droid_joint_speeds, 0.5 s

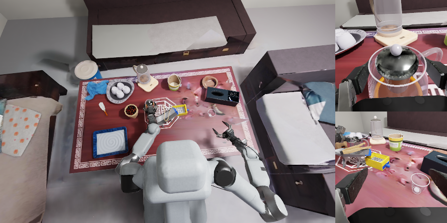R joints -120 43 58 100 48 21 -41, 339 -370 219, 82 51 -26, 53 -85 0, 100. L joints 52 -72 9 -81 -32 1 -38, 621 163 96, 93 12 -34, 13 -99 0, 81. Camera 0 40 1411, 37 -2 -93, -7 -100 0

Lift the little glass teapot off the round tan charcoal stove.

[0.00, -0.06, -0.02, 0.00, -0.08, 0.01, -0.04, 0.00, 0.01, 0.00, 0.00, -0.01, 0.00, -0.01, 0.00, 0.00]
